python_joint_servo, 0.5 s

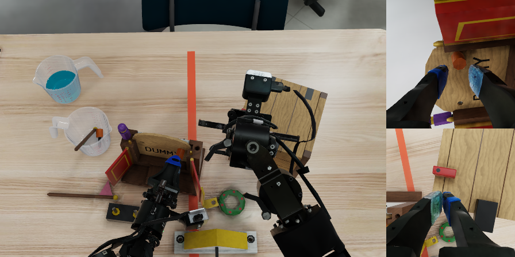R joints 15 10 -29 105 -3 -40 -84, 332 -100 184, 57 -10 -82, -18 -98 0, 0. L joints -3 -20 62 62 78 37 34, 288 35 100, 94 -33 -7, -4 12 -99, 24. Camera 1 2 865, 43 0 -90, 0 -100 0
right.servo_j([0.268, 0.169, -0.498, 1.834, -0.057, -0.694, -1.467])
right.gripper.move(0.000)
left.servo_j([-0.061, -0.342, 1.076, 1.079, 1.368, 0.642, 0.601])
left.gripper.move(0.024)

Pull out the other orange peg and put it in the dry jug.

left.servo_j([-0.125, -0.333, 1.125, 1.035, 1.324, 0.646, 0.595])
left.gripper.move(0.023)
